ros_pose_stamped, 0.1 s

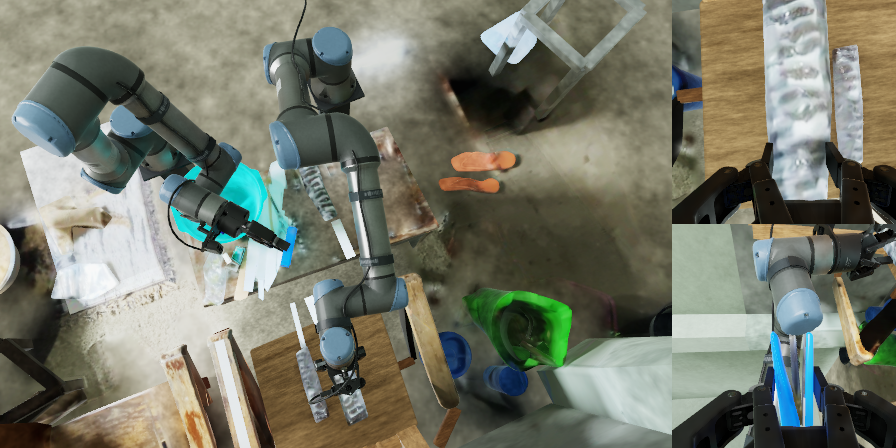R 530 -43 322, 76 64 -9, -7 -6 -100, 36. L 836 -27 51, 16 -3 -99, -11 -99 1, 50. Camera 785 -20 1427, -23 10 -97, 39 92 0
right_pose: {position: {x: 0.5301, y: -0.0433, z: 0.3218}, orientation: {x: -0.669, y: 0.312, z: -0.286, w: 0.611}}
right_gripper: {position: 0.0364}
left_pose: {position: {x: 0.8357, y: -0.0270, z: 0.0509}, orientation: {x: 0.995, y: -0.056, z: 0.083, w: 0.011}}
left_gripper: {position: 0.0498}

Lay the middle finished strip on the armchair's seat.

right_pose: {position: {x: 0.5301, y: -0.0435, z: 0.3218}, orientation: {x: -0.669, y: 0.313, z: -0.286, w: 0.611}}
right_gripper: {position: 0.0358}
left_pose: {position: {x: 0.8403, y: -0.0351, z: -0.0240}, orientation: {x: 0.994, y: -0.074, z: 0.084, w: 0.013}}
left_gripper: {position: 0.0105}
